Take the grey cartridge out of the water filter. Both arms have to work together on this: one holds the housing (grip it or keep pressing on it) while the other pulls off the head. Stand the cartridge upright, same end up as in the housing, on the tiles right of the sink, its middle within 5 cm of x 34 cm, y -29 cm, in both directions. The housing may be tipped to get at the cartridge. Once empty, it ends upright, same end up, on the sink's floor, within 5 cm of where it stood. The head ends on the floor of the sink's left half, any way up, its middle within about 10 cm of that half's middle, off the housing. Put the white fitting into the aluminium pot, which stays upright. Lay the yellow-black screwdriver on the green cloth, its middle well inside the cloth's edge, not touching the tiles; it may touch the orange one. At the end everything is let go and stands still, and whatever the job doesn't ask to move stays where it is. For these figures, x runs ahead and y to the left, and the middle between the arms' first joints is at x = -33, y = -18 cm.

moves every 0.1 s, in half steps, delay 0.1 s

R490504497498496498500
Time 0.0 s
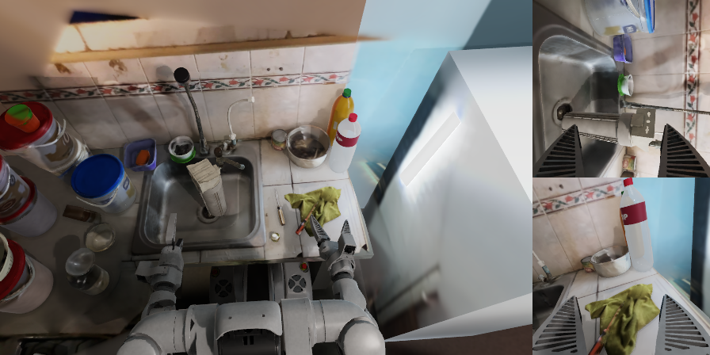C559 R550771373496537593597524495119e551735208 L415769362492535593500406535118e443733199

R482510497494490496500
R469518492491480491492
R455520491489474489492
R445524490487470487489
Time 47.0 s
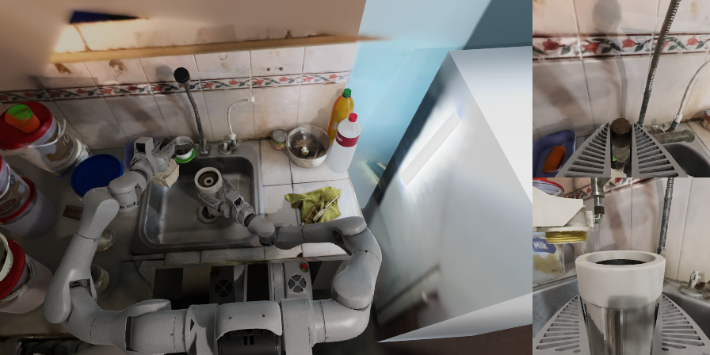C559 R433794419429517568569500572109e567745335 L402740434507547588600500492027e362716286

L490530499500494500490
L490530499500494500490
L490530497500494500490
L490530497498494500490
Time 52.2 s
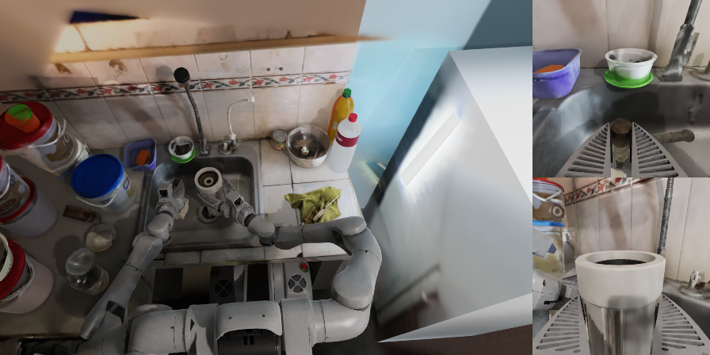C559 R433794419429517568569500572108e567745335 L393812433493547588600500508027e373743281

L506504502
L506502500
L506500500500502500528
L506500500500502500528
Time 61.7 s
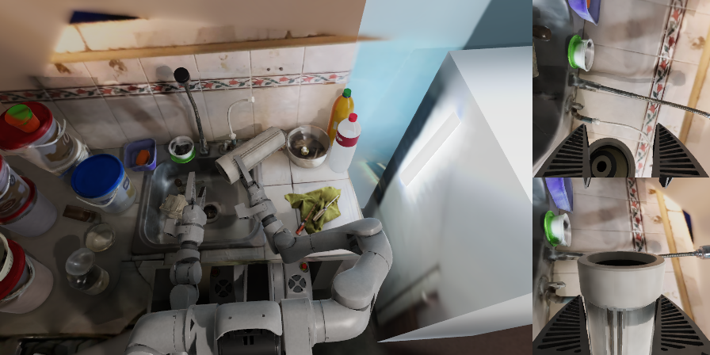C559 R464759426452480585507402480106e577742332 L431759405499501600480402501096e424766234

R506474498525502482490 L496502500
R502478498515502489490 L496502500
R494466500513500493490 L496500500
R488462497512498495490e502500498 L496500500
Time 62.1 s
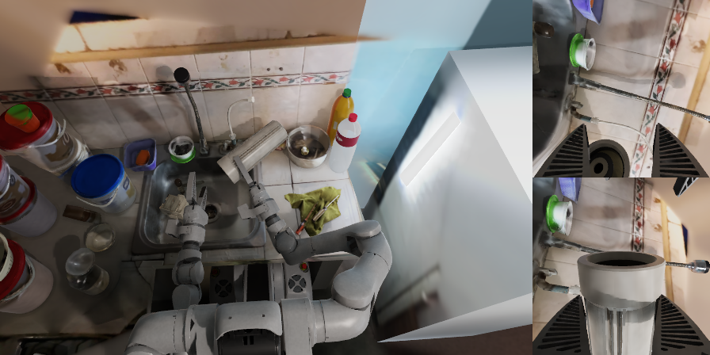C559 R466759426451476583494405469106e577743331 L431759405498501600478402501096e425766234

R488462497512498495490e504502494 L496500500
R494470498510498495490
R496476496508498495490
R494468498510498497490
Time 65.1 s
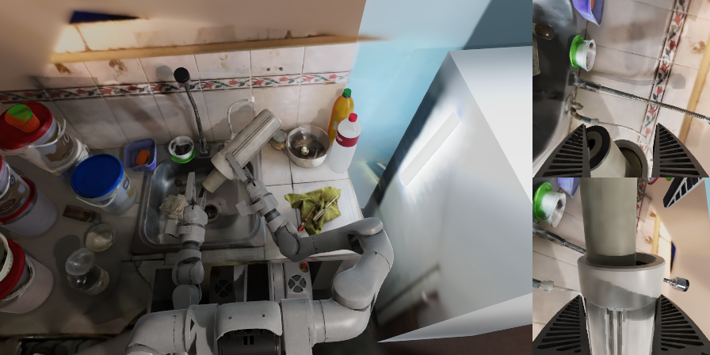C559 R462748424446470579484412455106e578742332 L431759405497502600478402501097e425766234

R502516496478500522490 L496496498
R500516494476500524490 L498496498496500504500
R500518494476500524490e497538462 L500498498496500506500
R500516494480500521490e499534464 L510496503
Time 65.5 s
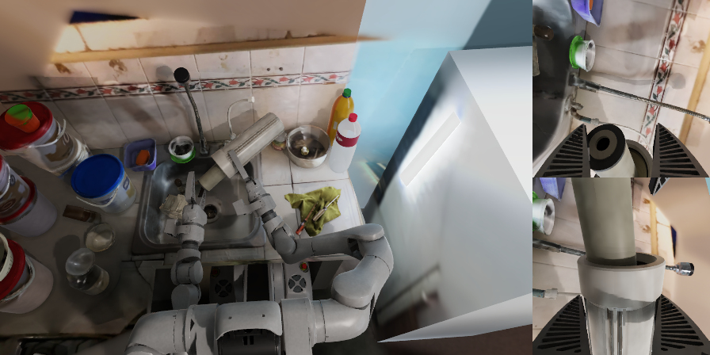C559 R463746425451472583499406467106e577746328 L431758404498503600480402502097e425766234

R501526492483498513490 L520498507498500504500
R498526494489498507490 L512500507
R502512498 L509500509
R502514498 L517500509
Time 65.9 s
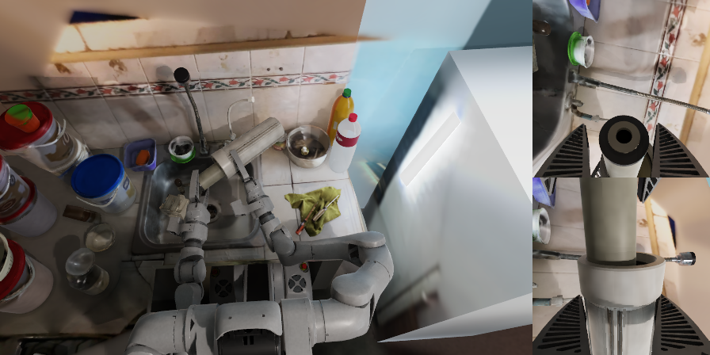C559 R463748424453473584507404474106e577750324 L434757405498504600482402503097e426767236

R500510498 L521502512
R500510500 L509504509
R500510500 L508504507
R500506498 L514504507
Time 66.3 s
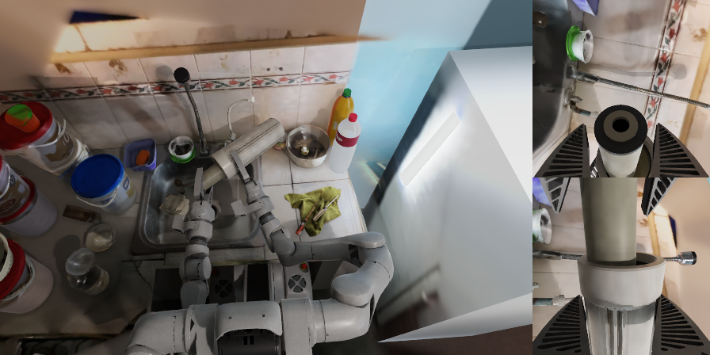C559 R463749424453474584507404474106e577750324 L438756407498503600482402503097e429768238

L508506507498498500460
L498506504498498500460
L496506502498498500473
L496506500498500500485
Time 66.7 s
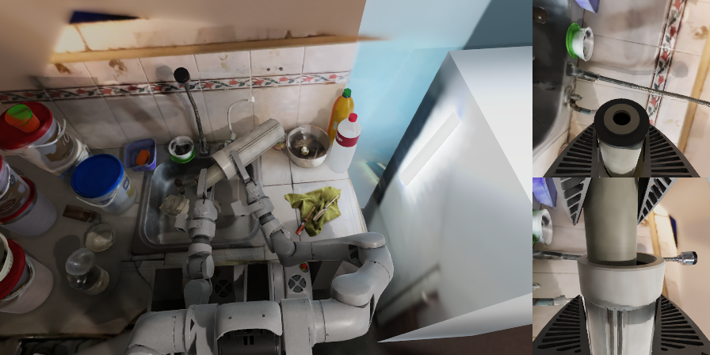C559 R463749424453474584507404475106e577750324 L440756408498504600481402503068e430768239

L496506500498500502485
L496504500500500502485
R504500504 L488504493
R508500507 L481504485
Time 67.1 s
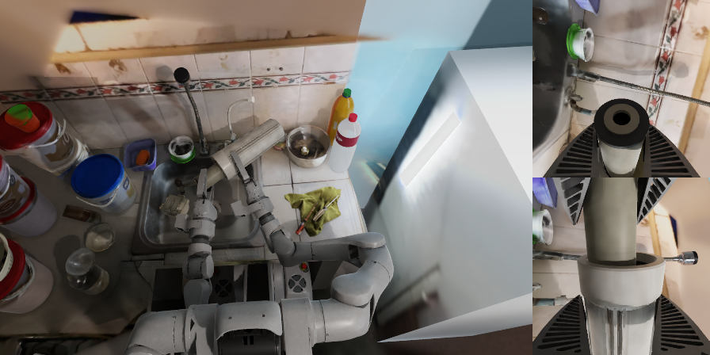C559 R463749424453474584507403475106e577750324 L439756408498504600482402503068e429768239

R510498507 L483504485
R511496509e507504490 L483500483
R509494509e507504490 L481498483
R510500507 L479500480
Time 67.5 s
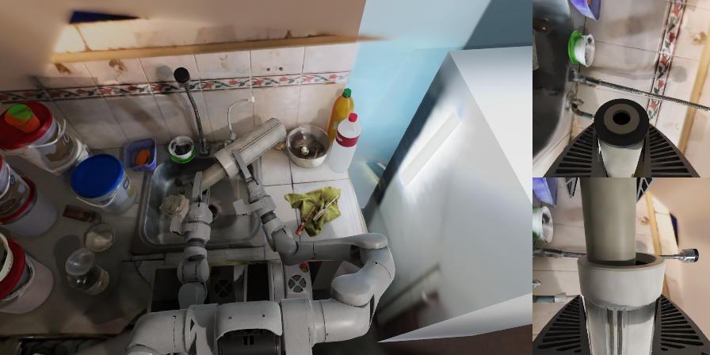C559 R465749425453474585507403475106e578750323 L435757405497504600482402503068e427767235

R509500509 L479502480
R509498509 L480500478
R508498507 L485498483
R509498509 L485498485
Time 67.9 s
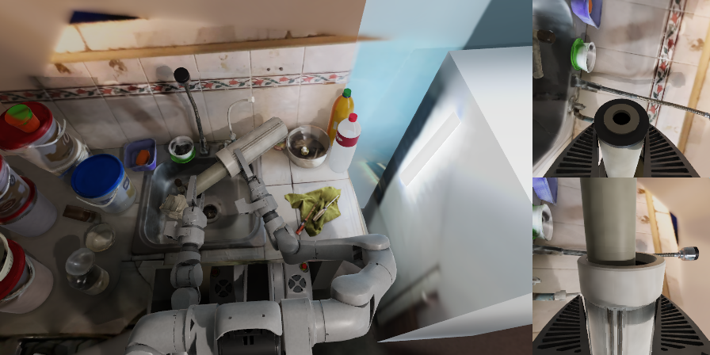C559 R466749426453474584507403475106e579750322 L431758401497504600482402504068e425764231

R509496511 L483498483
R511496511 L479496480
R511496511 L481496481
R511496511 L481496481
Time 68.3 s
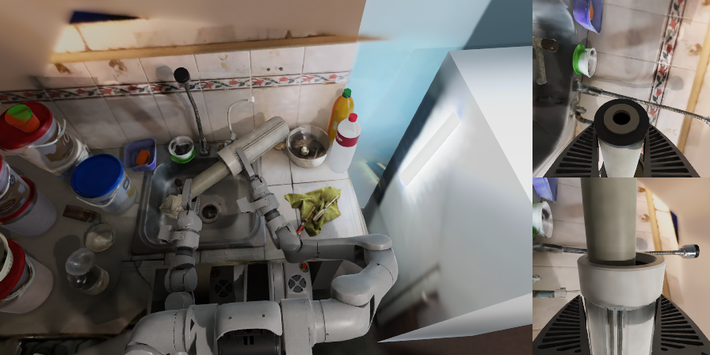C559 R468749427453475584507403475106e581749322 L426758398497505600482402504068e422762227

R511496511 L481496481
R507496509 L487496485
R507496511 L489496485
R509496511 L483494483
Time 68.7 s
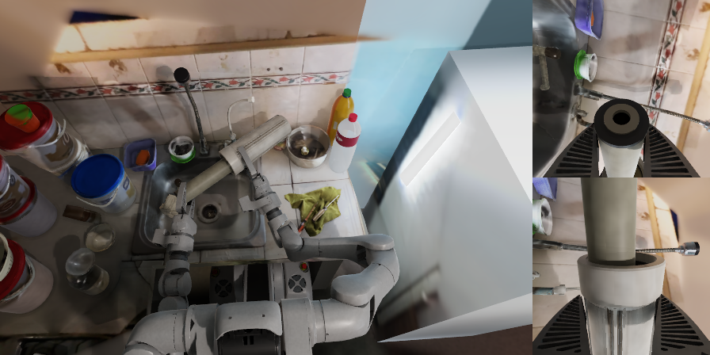C559 R469749428453475584507403475106e582749322 L422759395497505600482402504068e420759223

R513496513 L479494480
R511498511 L481496481
R511496511 L481496481
R511496511 L481496481
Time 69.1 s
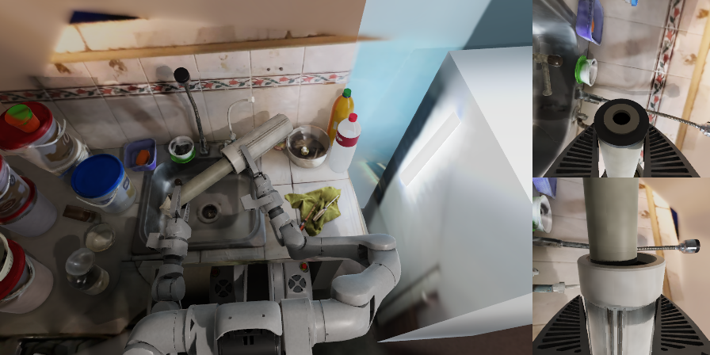C559 R471748430453475584507403475106e583748322 L417759391497505600482402504068e418756220

R509496511 L491494487
R507496509498500502490 L488492495500502504490
R509496509494500504490 L480490497500504506490
R510496507494498506490 L476492496502506506490
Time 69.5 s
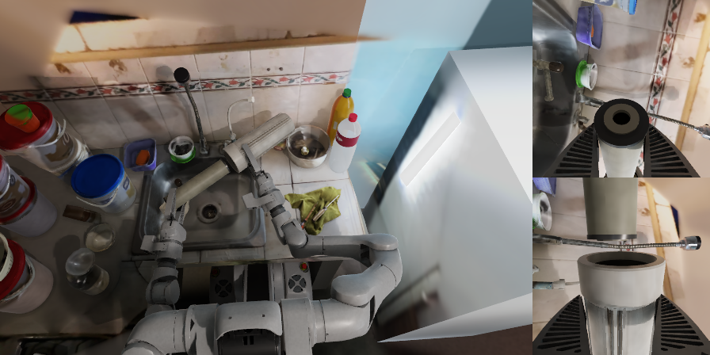C559 R473748431453475585508403476106e584747322 L413758389497505600484401504068e416754218

R508498507494498504490 L484496499502506506490
R506498502494498506490 L491496509499506510490
R502500498491498507490 L494490522499506512490
R500502496489498509490 L494488528501508512490
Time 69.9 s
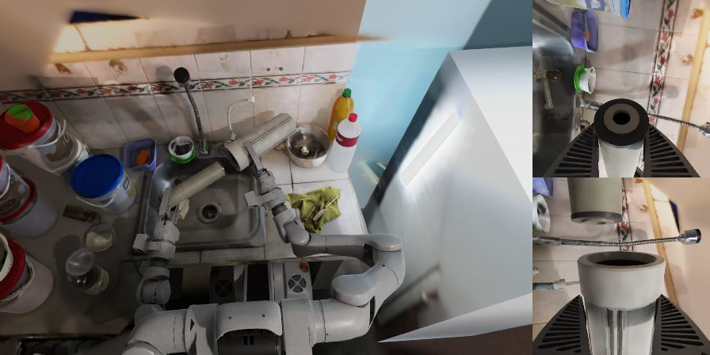C559 R474747432453477585512403480106e586746321 L409758390500506600490401506068e411752218

R500504494487498509490 L494486530501508512490
R500502494489498507490 L496490524499508512490
R498504494489496507490 L498488526501508512490
R498506496489496507490 L498488528501508512490
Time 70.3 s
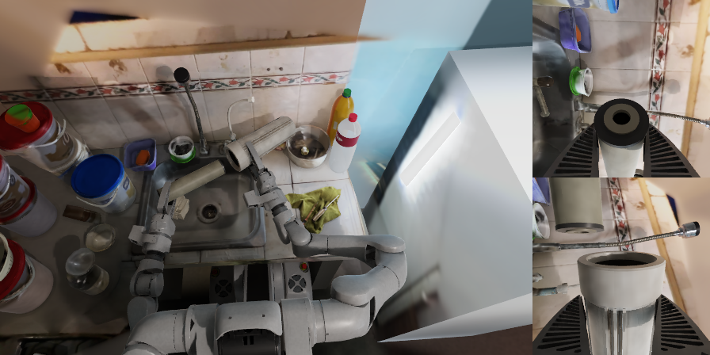C559 R474747431453480586518403487106e587746320 L408757395504506600499400506068e404754224

R498506494489498507490 L498488530499506512490
R498506494489498507490 L498488530499506512490
R498504494489498507490 L496486530501508512490
R498504494489496507490 L496488528501508512490
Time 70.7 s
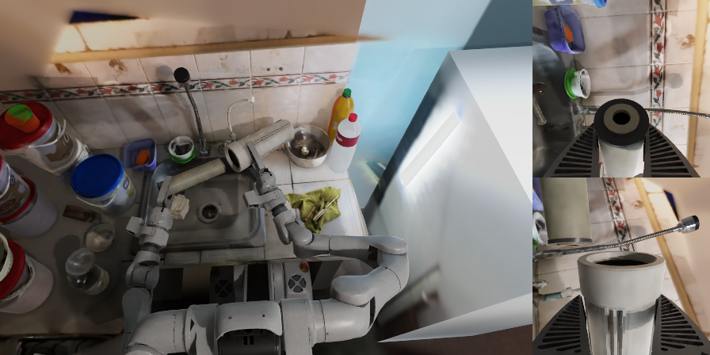C559 R474747430453483587524403494106e588746319 L407756400508508599508401507068e398754230

R498504494489496507490 L498488528499508512490
R498506494489498507490e505506486 L498488528499508512490
R496504494489498509490e503508486 L498486530501506512490e475502534
R495510490487496509490 L498488530501506512490e477500534
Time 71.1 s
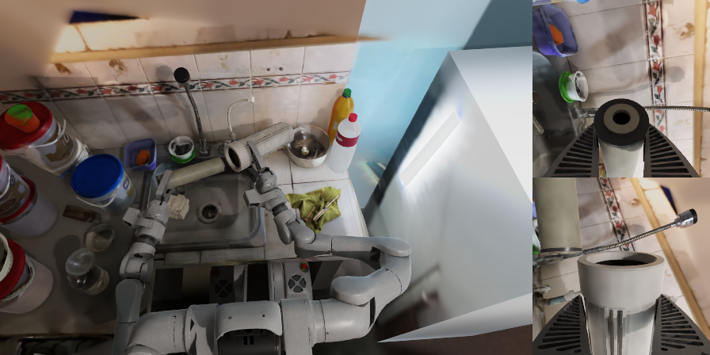C559 R474746429453486587529404500106e589746318 L405754406512509599516402507068e392754236

R497508490487496509490 L496488530501508514490
R498504494489496507490 L496488528499508514490
R496504494489496507490 L496488528499506512490
R496504494489498507490 L498486528501506512490
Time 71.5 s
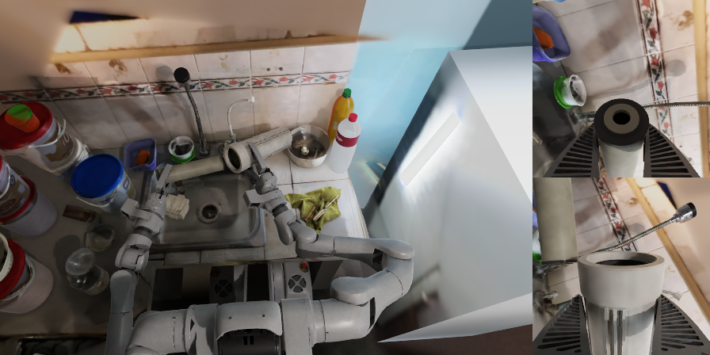C559 R474747428452489587535407508106e590746316 L404753411515511598525404507068e387753242

R497504492489498507490 L496488530501508512490
R497504492489496507490 L498490530499508514490
R499504492489496509490 L496486530501508514490
R497504492489498507490 L498486526501506512490
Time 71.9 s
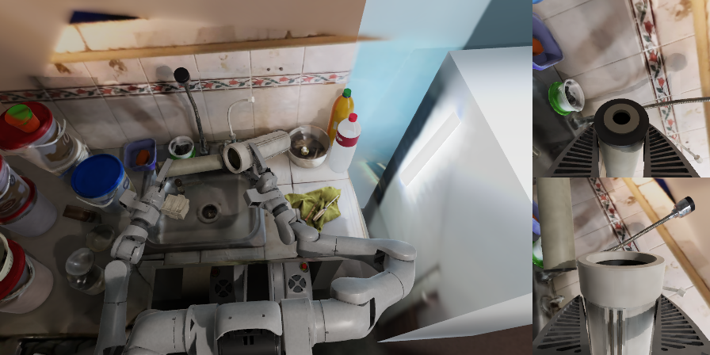C559 R474747427451493587539409515106e591745316 L403752417518513597534406507068e382751249

R497504492489498509490 L498488526499508512490
R497502492489496509490 L498488528499508514490
R497502492487496511490 L496486530501508516490
R497502492487496511490 L498488530501508516490
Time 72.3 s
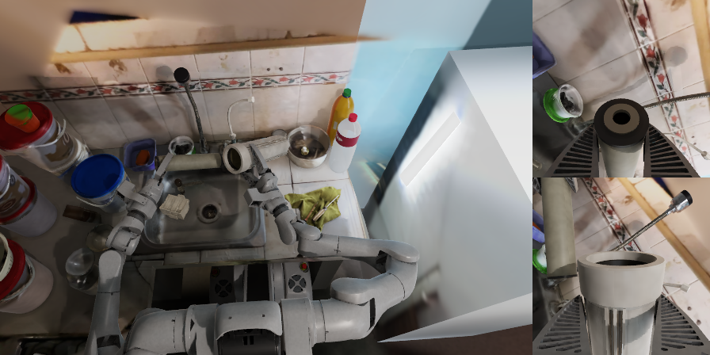C559 R474747425450496586545413522106e592745315 L402751422521516596543410506068e377747255

R497502490489496509490 L498486528501508514490
R489504489483494513490 L500484528498512522490
R483504489474494520490 L502482528498516530490
R485502489481494515490 L501484520500512524490
